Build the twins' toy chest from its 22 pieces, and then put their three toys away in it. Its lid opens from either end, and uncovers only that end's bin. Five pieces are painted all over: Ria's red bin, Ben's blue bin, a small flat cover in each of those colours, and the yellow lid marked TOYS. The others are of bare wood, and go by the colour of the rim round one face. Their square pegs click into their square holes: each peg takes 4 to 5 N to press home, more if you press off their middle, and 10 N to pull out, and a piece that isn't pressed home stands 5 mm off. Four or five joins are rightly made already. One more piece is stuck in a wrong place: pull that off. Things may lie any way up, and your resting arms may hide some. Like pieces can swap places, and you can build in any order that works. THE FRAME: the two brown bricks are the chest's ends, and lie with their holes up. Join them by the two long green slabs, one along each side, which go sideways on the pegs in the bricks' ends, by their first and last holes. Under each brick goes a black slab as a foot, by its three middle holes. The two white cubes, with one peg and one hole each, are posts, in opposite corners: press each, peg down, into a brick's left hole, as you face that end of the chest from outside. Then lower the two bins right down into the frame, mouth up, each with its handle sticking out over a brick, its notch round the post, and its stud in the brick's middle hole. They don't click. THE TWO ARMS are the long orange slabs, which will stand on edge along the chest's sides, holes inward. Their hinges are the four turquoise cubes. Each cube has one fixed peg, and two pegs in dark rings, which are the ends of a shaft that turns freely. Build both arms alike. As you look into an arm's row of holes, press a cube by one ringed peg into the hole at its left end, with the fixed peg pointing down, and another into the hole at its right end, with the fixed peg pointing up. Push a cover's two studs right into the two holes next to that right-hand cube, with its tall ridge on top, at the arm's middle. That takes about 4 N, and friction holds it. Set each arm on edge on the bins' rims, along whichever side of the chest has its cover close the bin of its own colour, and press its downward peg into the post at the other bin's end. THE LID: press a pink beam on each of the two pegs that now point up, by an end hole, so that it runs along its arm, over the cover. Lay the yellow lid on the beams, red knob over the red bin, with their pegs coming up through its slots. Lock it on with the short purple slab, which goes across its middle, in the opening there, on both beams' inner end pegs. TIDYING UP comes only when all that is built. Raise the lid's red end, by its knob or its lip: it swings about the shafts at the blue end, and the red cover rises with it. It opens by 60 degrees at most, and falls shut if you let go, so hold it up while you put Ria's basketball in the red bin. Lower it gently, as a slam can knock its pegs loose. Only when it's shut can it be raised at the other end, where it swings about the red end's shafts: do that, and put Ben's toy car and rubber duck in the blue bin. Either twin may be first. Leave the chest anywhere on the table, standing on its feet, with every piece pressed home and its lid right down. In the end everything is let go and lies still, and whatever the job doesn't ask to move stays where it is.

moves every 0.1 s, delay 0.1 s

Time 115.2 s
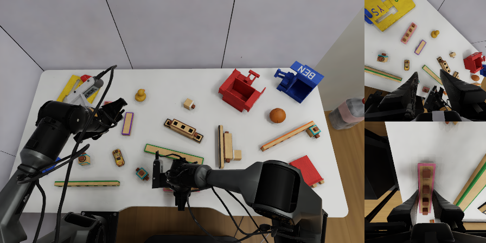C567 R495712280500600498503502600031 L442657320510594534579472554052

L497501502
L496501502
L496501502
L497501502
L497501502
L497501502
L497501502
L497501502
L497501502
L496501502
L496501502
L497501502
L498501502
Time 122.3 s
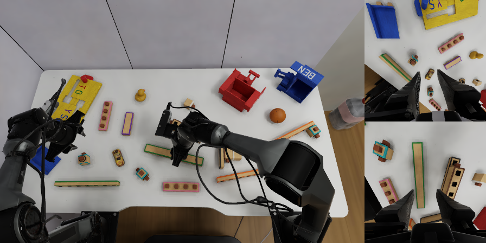C567 R493697312480598506532501595055 L406679312502599514548487587041

R510497534502508505500 L483514487497493496500
R512499531501508504500 L484515485496492496500
R515503530501508503500 L483518481496490495500
R516504530501509503500 L482520479495489494500
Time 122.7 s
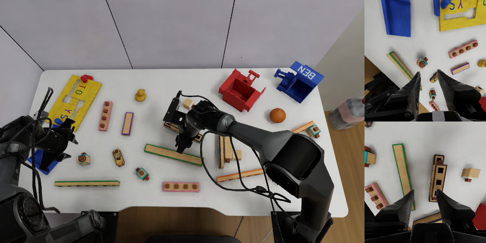C567 R497698322478597508541502591055 L399685306505599509537490592041

R511501522501507502500 L484522475495488493500
R504497513501503502500 L485522473495488492500
R499494507 L488520476495489493500
R498493505 L492519476496490492500
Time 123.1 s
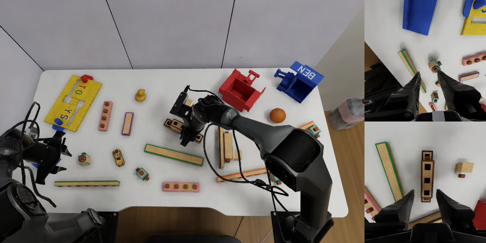C567 R501701328478597509547503588055 L393692297511599503522494597041

R499494505 L496517478496490492500
R500494505 L498516479497491492500
R500494505 L499513483497493494500
R500494505 L501511487498494495500
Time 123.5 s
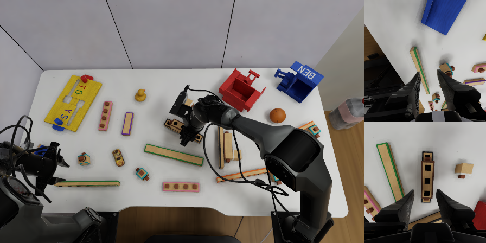C567 R500701328477597509546503589055 L391698289518598500510498599041

R499494504 L503508489499495495500
R499494504 L503507491499496495500
R500494505 L504506493499497496500
R500494505 L504505494499498496500
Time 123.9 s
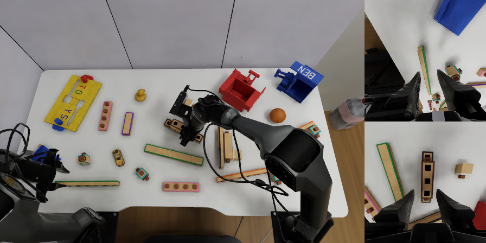C567 R500701328477597509546503589055 L391701285522597499504500600041

R500494505 L504505494499497496500
R499494504 L504505494499497496500
R499494504 L503504495500498497500
R500494505 L503502497
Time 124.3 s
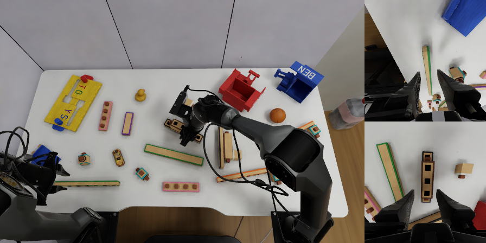C567 R500701328477597509546503589055 L391702282525597498501502600041

R500494505 L503501500
R500494505 L503500501
R500494504 L503500501
R499494504 L503500501
R499495503 L504500501
R499495503 L504500501
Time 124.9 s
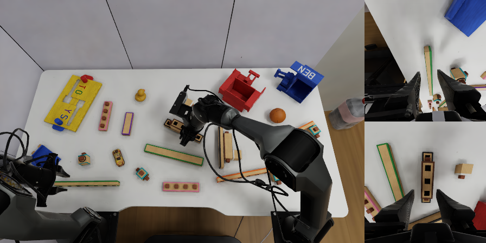C567 R500700328477597509546503589055 L391703282525597498501501600041

R500495503 L503500501
R500495503 L502500501
R500495503 L502500501
R500495503 L502500501
R500496503 L502500501
R500496503
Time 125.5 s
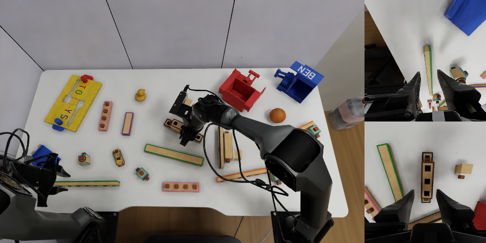C567 R500700328477597509546503589055 L391703282526597499501501600041

R499496502
R499496502
R499496502
R500497501
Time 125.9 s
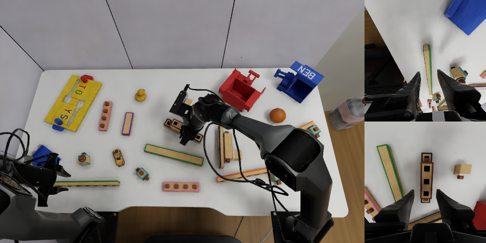C567 R500700329477597509547503588055 L392703282526597499501501600041

R500497501
R500497501
R500498501
R500498501
R500497501
R500497501
R500497501
R500497500
R498505502 L504507500
R497512503 L507514501
R497512503 L505514501
R497514503 L503513503
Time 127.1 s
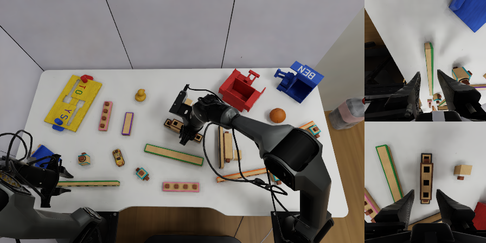C567 R500701329476597509547503588055 L394705281528596498500502600041

R497514502 L501512503
R497513502 L502512502
R497512502 L502510502
R498511502 L501509502
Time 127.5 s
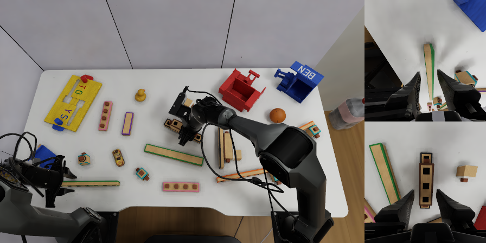C567 R499705330476597510547503588055 L394709282527596499500501600041

R498510502 L501509502
R498509502 L501508501
R498507502 L501506501
R498506502 L500505502
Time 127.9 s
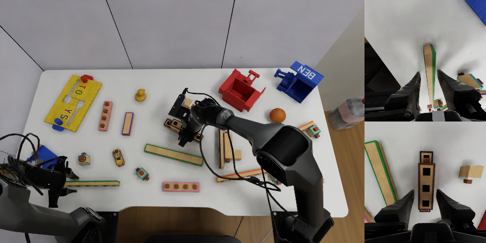C567 R498708330477597509547503588055 L395712282527596499500501600041

R498504502 L500503502
R499502501 L499502502
R499501501501500501460 L499501501500500501460
R499501501501501501460 L499501501500500501460
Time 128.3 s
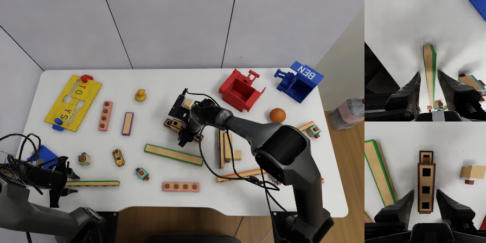C567 R498709330477597509547503588048 L395713282527596499500501600033

R500501501500500501460 L499500501500500501475
R501501500500500500470 L500500501500500501486
R500502499500500500470 L500500501500501501486
R500502499500500500470 L499500501500501501486
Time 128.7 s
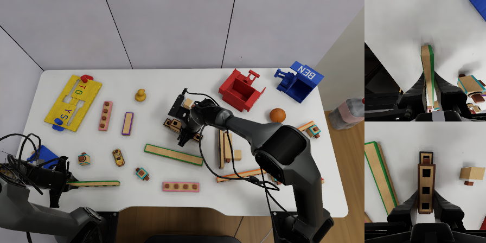C567 R498709330476596510547503588031 L395713282527596499500501600015

hold
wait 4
R500486499499502501490 L498485502501501502490
R500470499499503502490 L498470503502502502490
R497458496496508506490 L495464509505508506490
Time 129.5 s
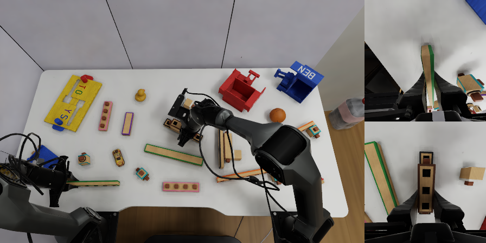C567 R498709330476597510547503588031 L395711282526597499500501600015

R493449495495513511490 L493464513508513509490
R489448494493516515490 L492468517510517511490
R488450492492517516490 L492469518511518512490
R489451490490516516490 L493469518511519513490
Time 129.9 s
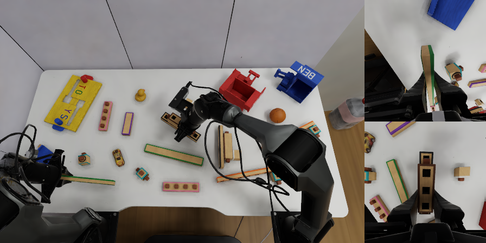C567 R495695329466594508557513581031 L393701287516599505513493599015

R490451489490515517490 L493469517510519513490
R490449488489514517490 L494468517510520513490
R490448487489514517490 L496468516510520514490
R491448485488513517490 L498467516510520514490
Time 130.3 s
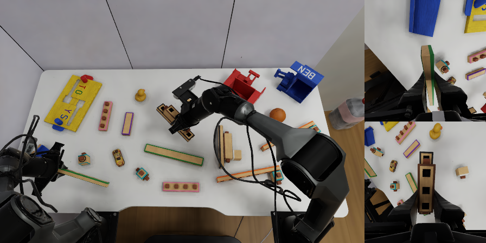C567 R491681326451587506566532568031 L391692292504599513535486593015

R491447484488513518490 L499467515510519514490
R492445483488512518490 L499466514510519514490
R493444482488511519490 L500466514509520515490
R495443481487509519490 L502465513509520515490
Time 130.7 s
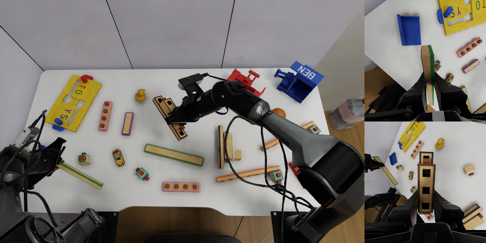C567 R487665322436577506568552552031 L392683297494597523555484582015

R495443479487508519490 L503465512509519516490
R496445479487507518490 L503467510509518515490
R497448479488506517490 L503469509508516514490
R499456481490504514490 L502473508507514511490
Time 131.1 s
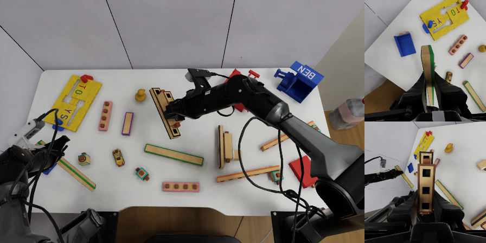C567 R485648317423563505560571537031 L393675300485593533573488567015

R500458481491502514490 L503474508507513511490
R501456480491502514490 L504474507507513512490
R501458480491502513490 L504474507507512512490
R502454478490501515490 L504471507507514514490
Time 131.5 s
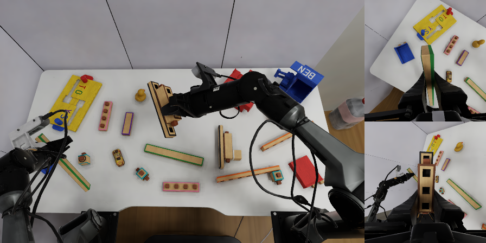C567 R484635313414552504551582526031 L395669302481589541583493555015

R503450476490501516490 L505468507508516515490
R504455474491500514490 L507465507510518517490
R505462472493499512490 L508464507510518517490
R504477479495498507490 L509464506510518518490
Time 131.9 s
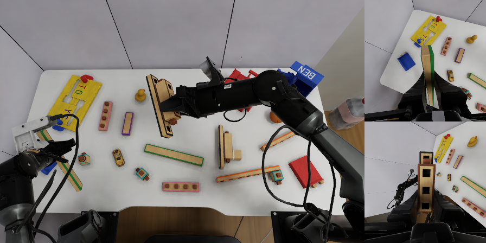C567 R485621308408538503538591516031 L398661303477584550592502539015

R502488485497497504490 L509464505510518518490
R501494490498497502490 L509465504510518519490
R501495492 L509465504511517519490
R501495492 L510465504511517519490
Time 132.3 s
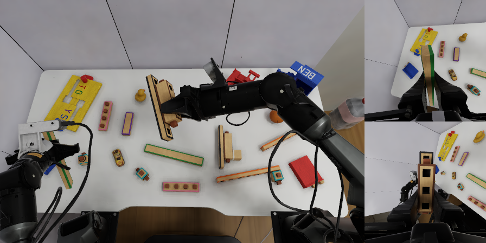C567 R485618306406535502535593513031 L402653304474576560597517520015

R501495492 L510466503511517518490
R501494492 L511468501510517518490
R501495492 L511469501510517519490
R501495492 L512469500511517519490
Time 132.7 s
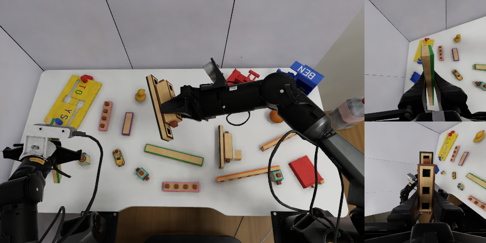C567 R485618305406535502535593513031 L407646305475566571594534502015

R501494492 L511470500511516519490
R501494492 L512472499510516518490
R501494492 L512476499510516518490
R501494492 L508482500508510513490
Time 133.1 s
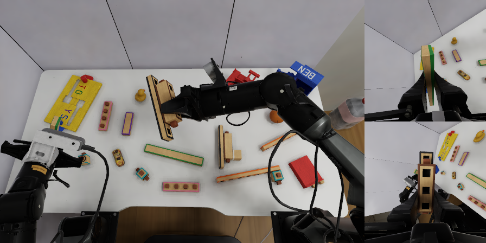C567 R485618305406535502535593513031 L411638304477554581585552489015

R501494492 L507483500507510512490
R500495494 L507484500507509511490
R500496496 L507484499507509510490
R500497498 L505487499506506508490
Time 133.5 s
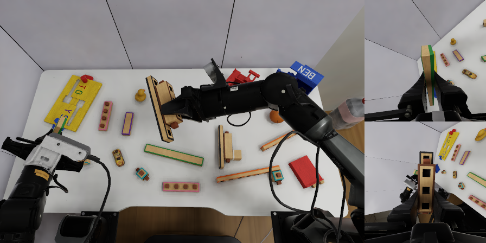C567 R485617304406534500534593513031 L414634304481548586575563481015

R500498499 L505487500506506507490
R500498500 L506488500506506507490
R500498500 L507487500507507508490
R500498500 L507487500507507509490
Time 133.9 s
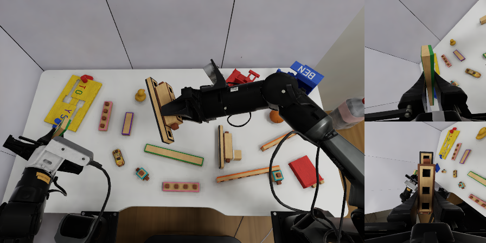C567 R485617304406534500534593513031 L416633304484544589568570478015

R500498500 L505488500506505507490
R500498500 L503490500505503504490
L501491500504501502490
L501492500504500501490
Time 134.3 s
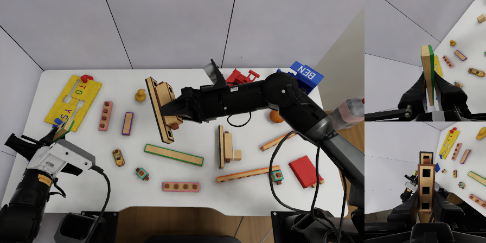C567 R485617304406534500534593513031 L418631305487541590562574476015

L500492500503500500490
L500492499503499500490
L500493499503499500490
L500493499503499500490
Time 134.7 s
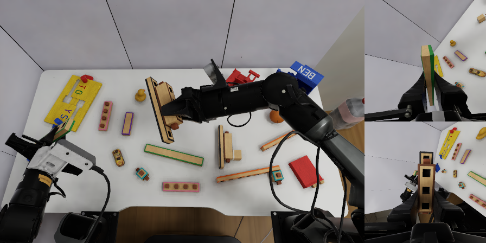C567 R485617304406534500534593513031 L418631305487540591561575475015

L499493499503499500490
L499494499
L499494499
L499494498
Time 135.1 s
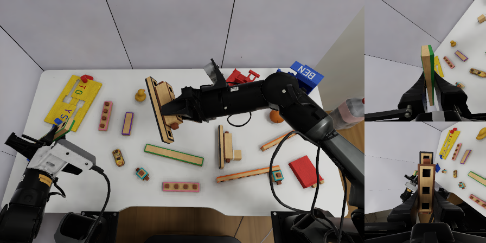C567 R485616304406534500534593513031 L418631305487539591561576476015

L499495498
L499495498
L499495498
L498495498
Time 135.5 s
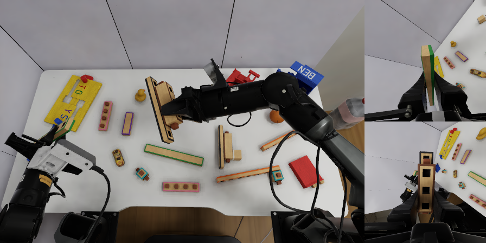C567 R485616304406534500534593513031 L418630305488539591561576476015

L498495498
L499496499
L499496499
L499496499
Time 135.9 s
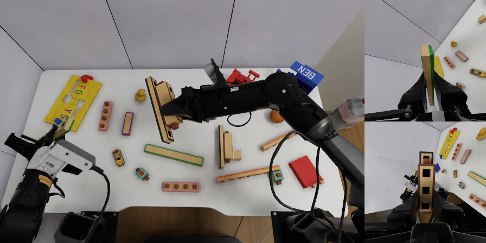C567 R485616304406534500534593513031 L418630305488538591561576477015

L499496499
L499497499
L499497499
L500497499
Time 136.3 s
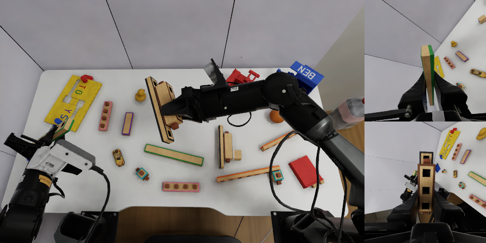C567 R485616304406534500534593513031 L418630305487538592561576477015

L500497499
L500497499
L505495500503505505490
L511492501505510511490
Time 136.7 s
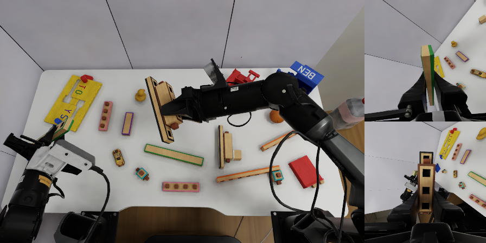C567 R485616304406534500534593513031 L418630305488538592561576477015

L517491502507515515490
L521490503508517517490
L524491504509518517490
L526492505509518517490
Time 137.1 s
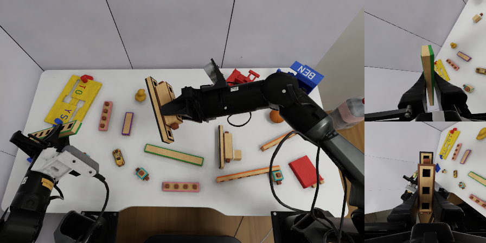C567 R485616304406534500534593513031 L423628305496532595545585473015

L529494505510518516490
L532496505510519516490
L536498505509520515490
L540500505509521514490
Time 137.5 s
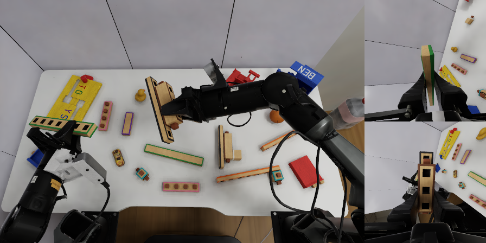C567 R485616304406534500534593513031 L432627307511524596524593474015

L544504505508522512490
L547507503507522510490
L536505502504517506490
L536507499503516503490
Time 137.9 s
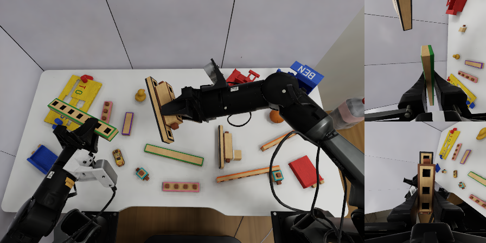C567 R485616304406534500534593513031 L445628308529519594506597479015

L539509497502517502490
L538510496501517501490
L540510494500517499490
L542511491499518497490
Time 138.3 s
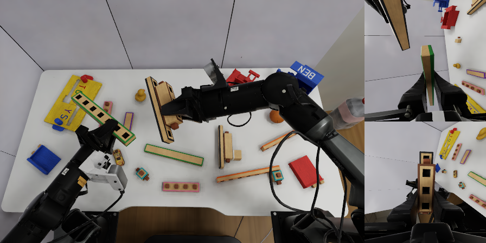C567 R485616304406534500534593513031 L456631308544518588499598480015

L540510491498517496490
L540510488496517494490
L541511486494517493490
L534509487494514493490
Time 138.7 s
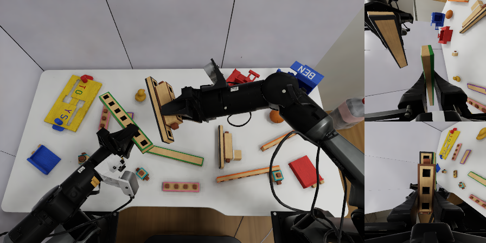C567 R485616304406534500534593513031 L469635304560519578499597478015

L533508485491513490490
L535508483489514488490
L536508480486515486490
L534506480484514485490
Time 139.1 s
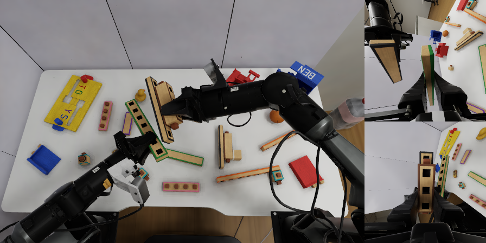C567 R485616304406534500534593513031 L480638300573519566505595468015

L530503480483513485490
L527501481482511485490
L524499483481510484490
L521498485481509484490
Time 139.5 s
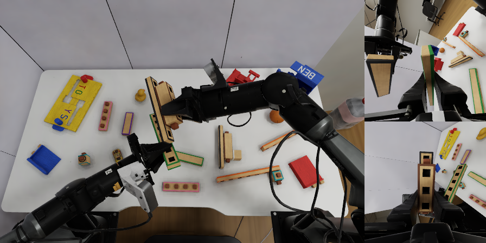C567 R485616304406534500534593513031 L490639294583516553514586451015

L518495487480507484490
L517493488480507484490
L515491490480506484490
L513489492479506484490
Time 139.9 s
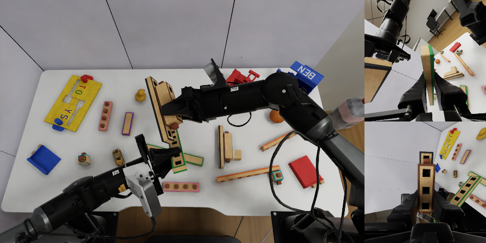C567 R485616304406534500534593513031 L495638290590511543522572434015

L511486493479505484490
L510484495479505484490
L509483497479504484490
L508479498480504483490
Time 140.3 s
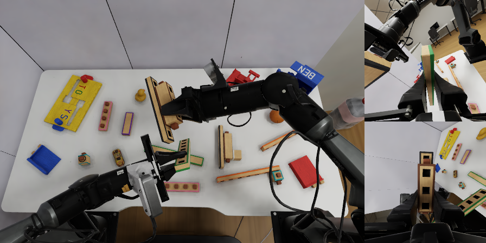C567 R485616304406534500534593513031 L499636287593506535528551418015

L507477500480504483490
L505476501481504483490
L504480502486503487490
L502482504489501489490
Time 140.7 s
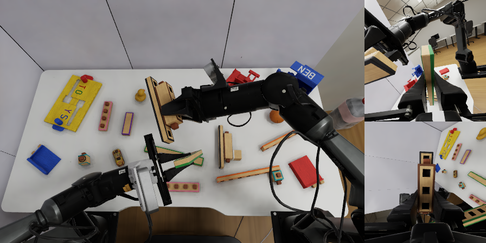C567 R485616304406534500534593513031 L501631285595498530529528409015

L501484505490501490490
L501483506490501490490
L501485505492501491490
L501485505492501491490
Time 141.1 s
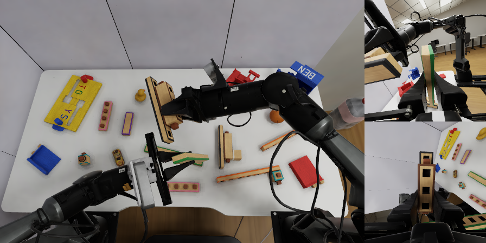C567 R485616304406534500534593513031 L502628285596493528529516406015

L501485505492501491490
L500486506493500492490
L500488506496499494490
L500491506498499496490
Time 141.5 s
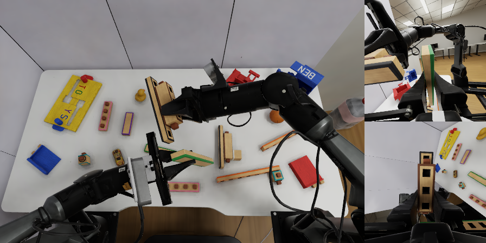C567 R485616304406534500534593513031 L502626285596490527528507404015

L500492506499499497490
L500493506499499497490
L500493505500499497490
L500494505
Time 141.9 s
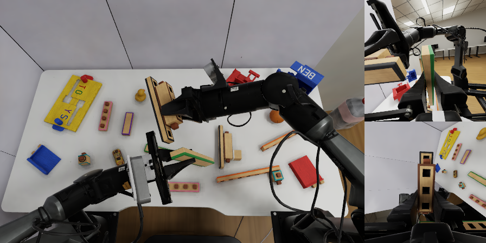C567 R485616304406534500534593513031 L502625285596489528528505404015

L500494505
L500494505
L500494505
L500494505
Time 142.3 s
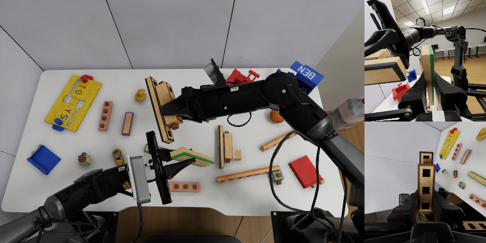C567 R485616304406534500534593513031 L502625286596489527528505404015

L500494504
L500495503
L500495503
L500495503
L500495503
L500495503
L500495503
L500496503
L500498502
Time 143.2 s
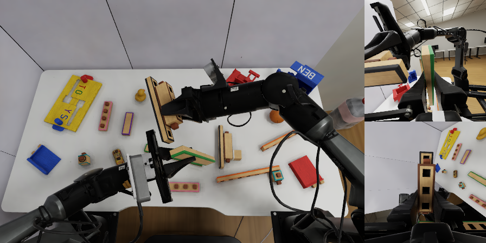C567 R485616304406534500534593513031 L502624286595487528529505404015

hold
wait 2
R499499499500501500490
R498499498499502500490
R500499492
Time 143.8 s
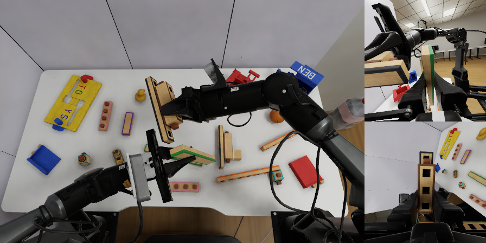C567 R485616303406534500533593513031 L502624286595487528529505404015

R502501488
R502504490
R502506492
R502507494
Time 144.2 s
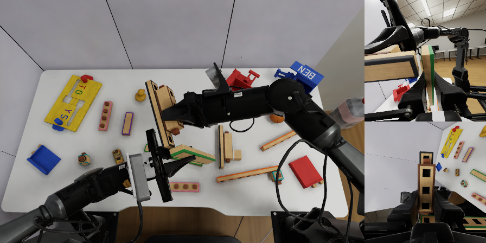C567 R486614299405532500532594513031 L502624287595487528529505404015

R502507495
R501507495
R501507494
R501508491
